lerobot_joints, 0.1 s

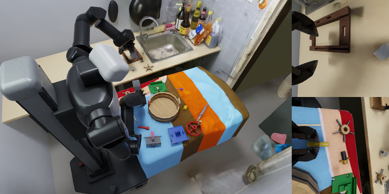R joints -14 -3 64 -116 57 78 75, 263 142 30, 8 49 -87, 99 -15 0, 15. L joints 47 111 7 -101 1 39 -51, 352 641 76, -4 50 -87, -100 -7 0, 71. Camera 32 -555 1146, 23 53 -82, 92 -40 0
{"right_j1.pos": -14.2, "right_j2.pos": -2.8, "right_j3.pos": 64.4, "right_j4.pos": -115.5, "right_j5.pos": 57.5, "right_j6.pos": 78.1, "right_j7.pos": 74.6, "right_grip.pos": 16, "left_j1.pos": 46.7, "left_j2.pos": 110.8, "left_j3.pos": 6.8, "left_j4.pos": -101.4, "left_j5.pos": 1.2, "left_j6.pos": 39.2, "left_j7.pos": -51.1, "left_grip.pos": 77}

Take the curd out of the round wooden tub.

{"right_j1.pos": -13.9, "right_j2.pos": -2.8, "right_j3.pos": 64.1, "right_j4.pos": -115.1, "right_j5.pos": 57.1, "right_j6.pos": 77.6, "right_j7.pos": 74.1, "right_grip.pos": 12, "left_j1.pos": 46.7, "left_j2.pos": 110.8, "left_j3.pos": 6.8, "left_j4.pos": -101.4, "left_j5.pos": 1.2, "left_j6.pos": 39.2, "left_j7.pos": -51.1, "left_grip.pos": 76}
